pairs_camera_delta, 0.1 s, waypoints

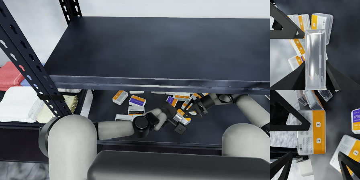R 246 112 773, -79 51 34, 29 -19 94, 79. L 176 112 772, 53 6 84, -53 80 27, 29. Camera 783, -1 -63 -78

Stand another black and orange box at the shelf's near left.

R: position x=+16 y=-3 z=+14 rotation rx=+7.2 ry=+16.2 rz=-2.1 grip=+1 | L: position x=-29 y=+6 z=-5 rotation rx=-9.9 ry=-4.7 rz=-5.8 grip=-29
